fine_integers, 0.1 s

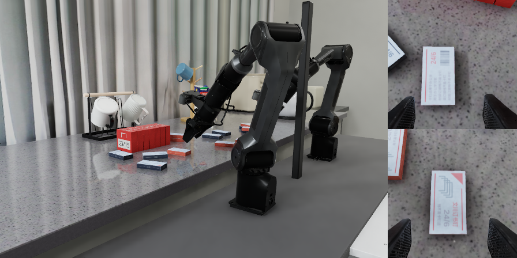R 178 -76 60, 57 20 -80, 34 -94 1, 59. L 262 205 65, 59 5 -81, 15 -99 5, 59. Camera -344 999 261, 59 -79 -17, -80 -60 1
17822,-7641,6036,-28445,-4963,-9506,5905,26226,20462,6494,29703,2497,9791,5925

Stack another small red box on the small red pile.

17818,-7639,6036,-28429,-4952,-9516,5976,26362,21357,6066,30293,2080,10028,5954
